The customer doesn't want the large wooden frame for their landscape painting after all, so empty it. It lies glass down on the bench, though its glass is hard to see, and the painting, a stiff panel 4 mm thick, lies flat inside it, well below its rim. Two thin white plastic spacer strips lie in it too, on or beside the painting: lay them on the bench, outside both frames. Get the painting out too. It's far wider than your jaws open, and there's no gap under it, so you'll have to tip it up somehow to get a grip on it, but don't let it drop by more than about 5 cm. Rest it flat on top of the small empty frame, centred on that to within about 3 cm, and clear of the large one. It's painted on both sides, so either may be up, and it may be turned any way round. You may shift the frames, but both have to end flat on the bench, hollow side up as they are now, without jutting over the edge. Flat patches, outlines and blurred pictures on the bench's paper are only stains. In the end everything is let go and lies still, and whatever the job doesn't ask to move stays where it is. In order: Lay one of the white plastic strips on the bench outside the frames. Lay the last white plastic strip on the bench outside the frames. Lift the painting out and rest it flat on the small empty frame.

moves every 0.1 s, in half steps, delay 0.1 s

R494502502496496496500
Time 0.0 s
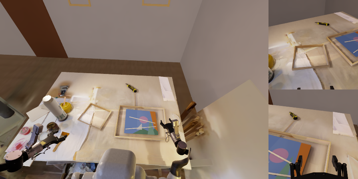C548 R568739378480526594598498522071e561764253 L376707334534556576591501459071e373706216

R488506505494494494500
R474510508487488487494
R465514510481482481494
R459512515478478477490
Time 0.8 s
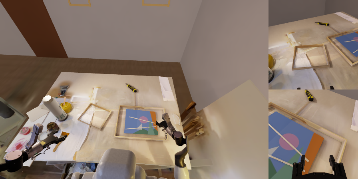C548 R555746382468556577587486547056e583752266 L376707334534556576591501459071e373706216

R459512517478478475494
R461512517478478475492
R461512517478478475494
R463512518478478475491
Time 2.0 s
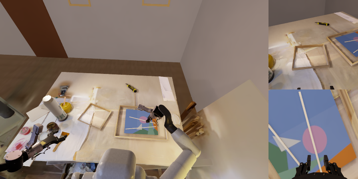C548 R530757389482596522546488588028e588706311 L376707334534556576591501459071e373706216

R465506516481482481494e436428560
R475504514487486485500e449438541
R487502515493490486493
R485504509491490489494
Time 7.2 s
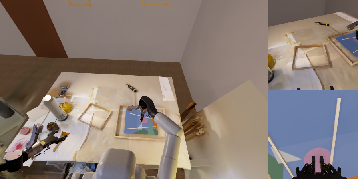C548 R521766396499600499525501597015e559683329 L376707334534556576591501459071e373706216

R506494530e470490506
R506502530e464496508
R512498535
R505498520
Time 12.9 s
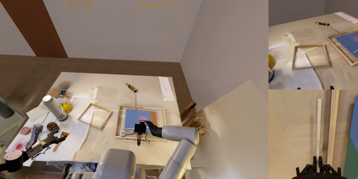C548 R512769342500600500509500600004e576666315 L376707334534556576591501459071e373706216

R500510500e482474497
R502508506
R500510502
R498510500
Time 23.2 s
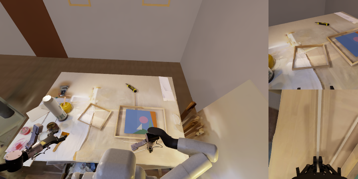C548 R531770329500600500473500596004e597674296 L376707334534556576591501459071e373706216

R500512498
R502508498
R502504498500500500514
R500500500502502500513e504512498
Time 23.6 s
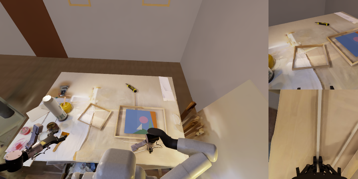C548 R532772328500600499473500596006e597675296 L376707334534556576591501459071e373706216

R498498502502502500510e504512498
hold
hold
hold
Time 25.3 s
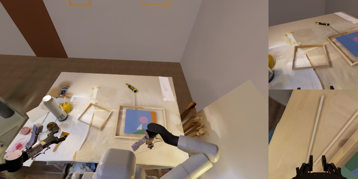C548 R529760334499600500448499586024e595669296 L376707334534556576591501459071e373706216

R488504529500462500512e471476524
R490504531500462498508
R490504531500462498512
R488506527498462498508
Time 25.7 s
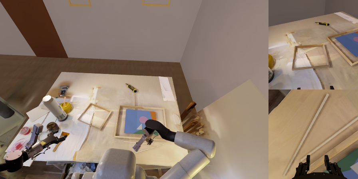C548 R527760340499600500426499567037e590666301 L376707334534556576591501459071e373706216

R488506527500462500512
R488506527500462500508
R486506527500462500512e471488522
R484506529500462500508e470486524
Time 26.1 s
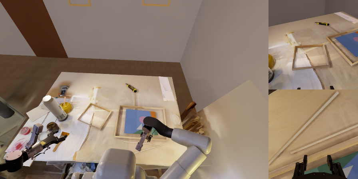C548 R524761346499600500410499544050e587666305 L376707334534556576591501459071e373706216

R490504529500464498512
R490504525500470500508
R489506517498478500505
R491504513498480500509
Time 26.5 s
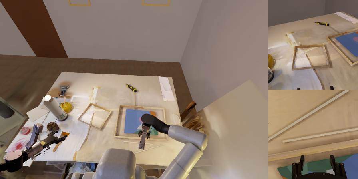C548 R522762351500600500403500524061e582665308 L376707334534556576591501459071e373706216

R493504510500482500509
R493504510500484500506
R491504511500484500500
R492502507500490502500e486492505
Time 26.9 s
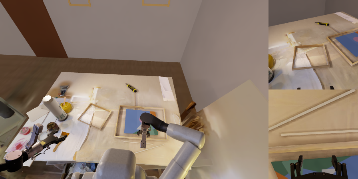C548 R521762354500600500401500512069e580665310 L376707334534556576591501459071e373706216

R494502504498490502500e488490505
R498502506500488498500
R496502506500492498500
R496502500
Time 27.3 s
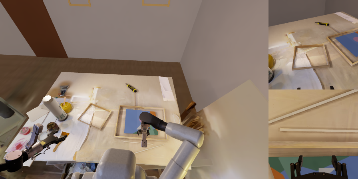C548 R521762355500600500400500506069e579664311 L376707334534556576591501459071e373706216

hold
R498502496
R498502496
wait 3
R500524500
R502544504
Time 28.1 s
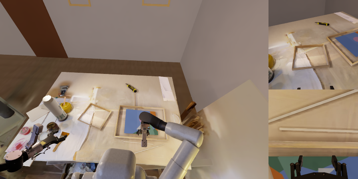C548 R520764355500600500400500505069e578665312 L376707334534556576591501459071e373706216

R506542502
R504530500
R503514514e505520508
R506506524e503520508
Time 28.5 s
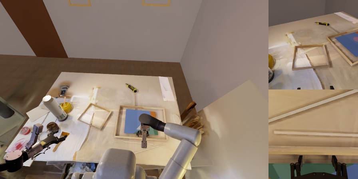C548 R521770356500600500400500505069e578668314 L376707334534556576591501459071e373706216

R506500530
R510500531500498500500
R510500533
R508500534502498500500
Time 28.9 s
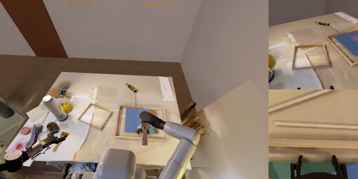C548 R522770361500600499400500504069e577671316 L376707334534556576591501459071e373706216

R506498528
R504498524
R501498520502506500500
R501498516502510498500
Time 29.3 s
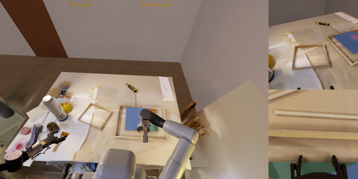C548 R523770365500600499400500504069e576671317 L376707334534556576591501459071e373706216

R501498518502512498500
R501498516502512498500
R503496516502510498500
R505496514500508498500
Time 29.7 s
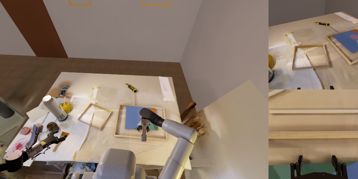C548 R522770367501600499401501511069e574671318 L376707334534556576591501459071e373706216

R505492514
R505490514500504498500
R505486514498502502500
R505484516498502506500
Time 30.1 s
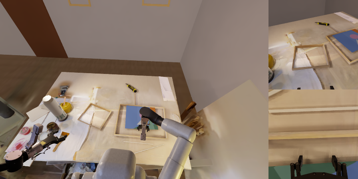C548 R522769368500600496401501512069e574671318 L376707334534556576591501459071e373706216

R505484516501502512500
R505484516503502516500
R505484516505500518500
R505486516507496518500
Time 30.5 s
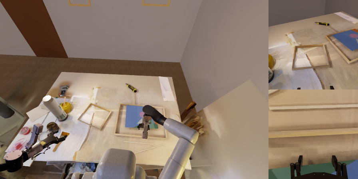C548 R522766369490599497401490511069e577672316 L376707334534556576591501459071e373706216

R507488514509490515500
R507488514509486513500
R505488514513484509500
R505490514518484505500
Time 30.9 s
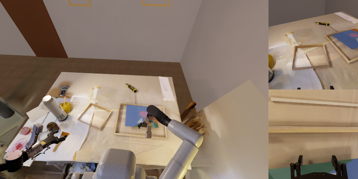C548 R523765371481598501402481500069e584675312 L376707334534556576591501459071e373706216

R503486512525490510500
R501484510529496516500
R501480510520510525500
R499478510508520530500
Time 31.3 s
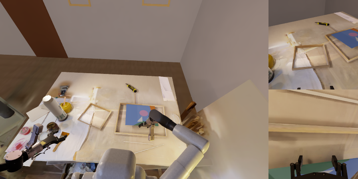C548 R523762373471594516404471493069e592678305 L376707334534556576591501459071e373706216

R503480514506524530500
R503480514506524530500
R505478516506524530500
R505478516506524530500
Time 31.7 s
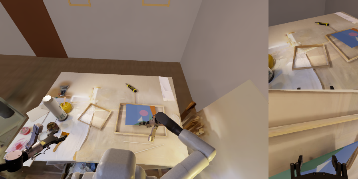C548 R522758375455586525413452507070e599683297 L376707334534556576591501459071e373706216

R509480515506524530495e531534456
R513482513506524530495e529534454
R515484513506526530489
R517486513506526530491
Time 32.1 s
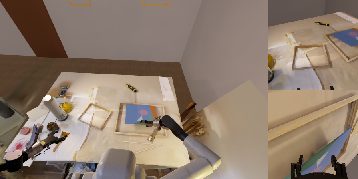C548 R524755377443573536427434518064e604688289 L376707334534556576591501459071e373706216

R517488511508524530487
R517492511508524528490
R517498509508526528486
R516504507508526528491
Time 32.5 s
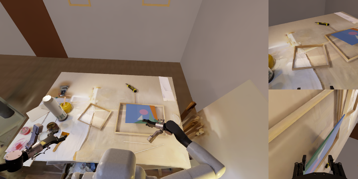C548 R526753379436558551447419525049e607692281 L376707334534556576591501459071e373706216

R514508505506524528487
R512508505506524528491
R512508505508524528487
R510512501508524528491
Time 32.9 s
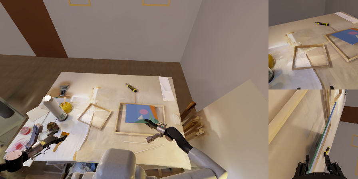C548 R528753381435541565469409526035e609695276 L376707334534556576591501459071e373706216

R510512503506524528486
R508514503506524528490
R506512504506524528487
R502514504506522528491
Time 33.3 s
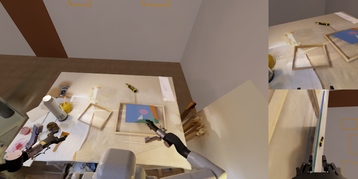C548 R529754383442523578493403524019e609698276 L376707334534556576591501459071e373706216

R498516502503512516480
R496520502498502502484e497516510
R499510508500500498492
R500502506
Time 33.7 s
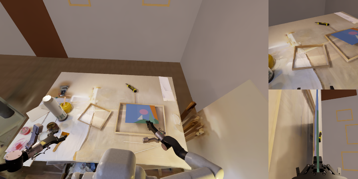C548 R529756383444519581501403523004e608700278 L376707334534556576591501459071e373706216

hold
hold
hold
R502494498508500499496
R502488494514500497496
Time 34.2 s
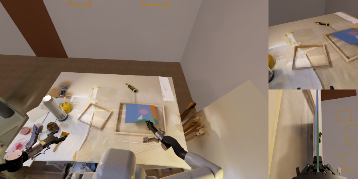C548 R529756383444517581500402521004e608701278 L376707334534556576591501459071e373706216

R489478489522498497496
R479472485528496496496
R453484487518494499496
R431494490506492500496
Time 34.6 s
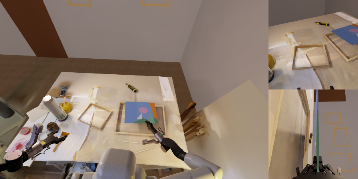C548 R525752382443507582497400506004e607702280 L376707334534556576591501459071e373706216

R427494493504492500496
R429494495502492500496
R426494497500492502496
R420494497500492502496
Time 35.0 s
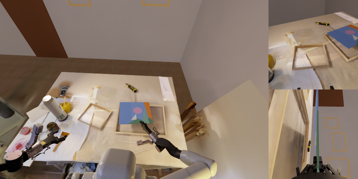C548 R511752381439506579497400505004e605705287 L376707334534556576591501459071e373706216

R446496498e485522523
R446496498500494502496e485524521
R438498500500494502496
R422496497500492500496
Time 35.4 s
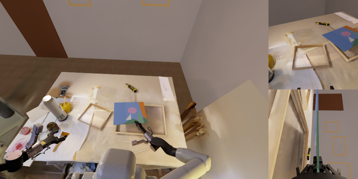C548 R499752381436506577497400505004e601708294 L376707334534556576591501459071e373706216

R448496497
R448494497502494502496
R436496500500494502496
R422494499500492502496
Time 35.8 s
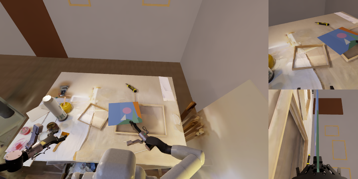C548 R487753381433506574496400505004e596711301 L376707334534556576591501459071e373706216

R448494499
R450496499500494500496e475520522
R438498500500494500496e468526526
R422492497502492502496
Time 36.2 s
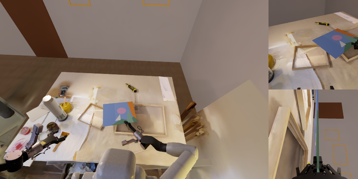C548 R476752381430507571496400505004e590715307 L376707334534556576591501459071e373706216

R448494497
R450494499500496500496
R438496502500494500496
R420494497502492502496
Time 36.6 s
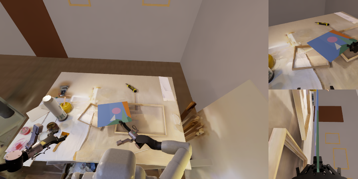C548 R464753380428507569495400505004e583718313 L376707334534556576591501459071e373706216

R448494499
R450496497500494500496
R438496500500494500496
R422492499500492502496e447524521
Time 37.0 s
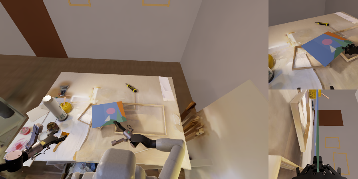C548 R452753380425507566495400505004e574720318 L376707334534556576591501459071e373706216

R448492499e467520510
R450496499500496502496
R438498500502494500496
R424494497502492500496
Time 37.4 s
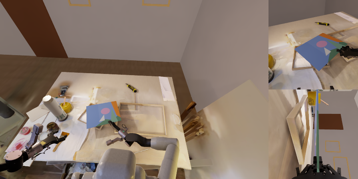C548 R440753380423507563495400505004e566723322 L376707334534556576591501459071e373706216

R450494497
R456496499500496500496
R458502501
R456502499500496500496
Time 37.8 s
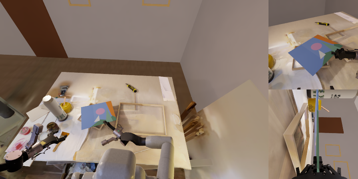C548 R430753380421508561494400505004e558725324 L376707334534556576591501459071e373706216

R468502498
R480508499
R486512499498498500496
R488514499
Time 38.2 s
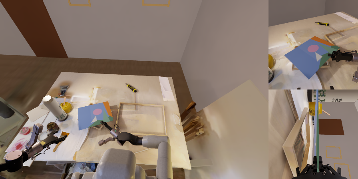C548 R425755380420508560494400505004e553726325 L376707334534556576591501459071e373706216

R490510499500500498496
R490510497
R492508499500498498496e494512494
R492510499e496514494
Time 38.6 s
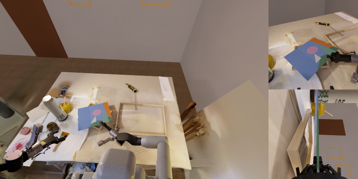C548 R424758380420510559492401506004e551727325 L376707334534556576591501459071e373706216

R494506500
R496502498
R496496498
R498496498
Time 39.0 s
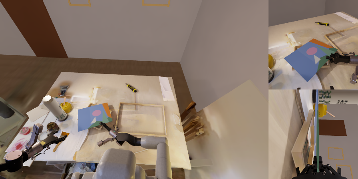C548 R423760380420510559492401506004e550728324 L376707334534556576591501459071e373706216

R498494498
R498494498
R498496498
R498496498
R498494498
R498494498
R498496498
R498494498
R498494498
R498494498
R498494498500500500514
R498494498500500500509
R498496500500500500507
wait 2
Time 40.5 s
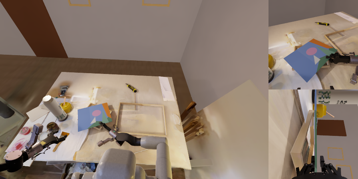C548 R423759380420510559492401506013e550728324 L376707334534556576591501459071e373706216

hold
R504502500491500489506
R506504498480500475506
R504496500478500471511
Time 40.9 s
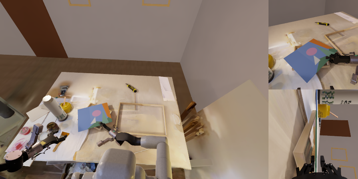C548 R423761379422523558483403515018e550724326 L376707334534556576591501459071e373706216

R502492502480500471508
R500496500480498469505
R496496500480498471500
R506494496491500485500
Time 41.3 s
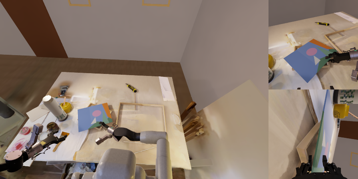C548 R424762379429548552462412530025e549715329 L376707334534556576591501459071e373706216

R517492489
R525508484
R525518486
R527520482e527520490
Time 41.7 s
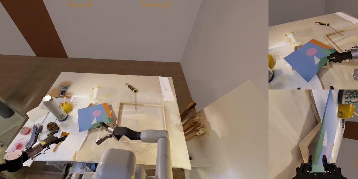C548 R427762376430549552461413530025e551713330 L376707334534556576591501459071e373706216

R529520480e529520488
R527512482
R525502484
R531474480500500498508
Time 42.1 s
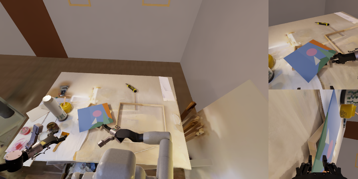C548 R432763373430549552461413530025e556714328 L376707334534556576591501459071e373706216

R538450475500500498508
R533438478500500500512
R529446482500500500508
R517470491500500500505
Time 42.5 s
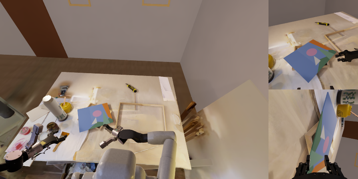C548 R438753368430550551460413530038e562710327 L376707334534556576591501459071e373706216

R508490499
R504502500
hold
hold
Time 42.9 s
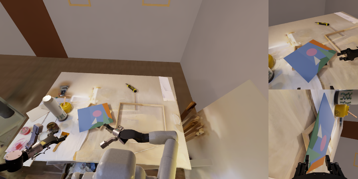C548 R439752368430549552461413530039e563708327 L376707334534556576591501459071e373706216

R504502502
R504502502
hold
hold
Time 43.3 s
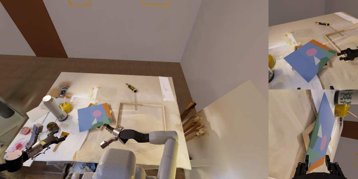C548 R439752368430550552461413530039e564708327 L376707334534556576591501459071e373706216

hold
hold
hold
hold
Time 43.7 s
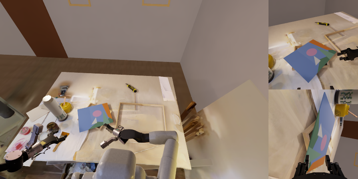C548 R439752368430550552461413530039e564708327 L376707334534556576591501459071e373706216

hold
hold
hold
